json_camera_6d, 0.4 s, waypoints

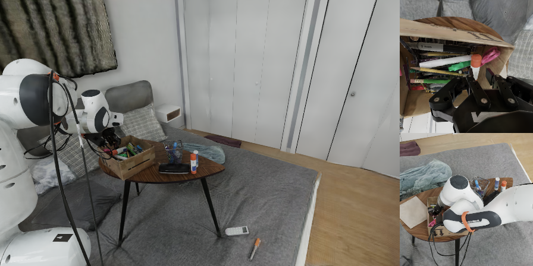R -451 66 1059, -4 66 75, -84 -43 33, 34. Camera 597, -1 -91 -41
{"arm": {"position": [-0.451, 0.066, 1.059], "rotation": [-0.538, 0.618, -0.573, -0.842, -0.428, 0.329], "gripper": 0.034}}

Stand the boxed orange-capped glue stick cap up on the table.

{"arm": {"position": [-0.449, 0.096, 1.097], "rotation": [-0.544, 0.617, -0.569, -0.839, -0.427, 0.338], "gripper": 0.034}}
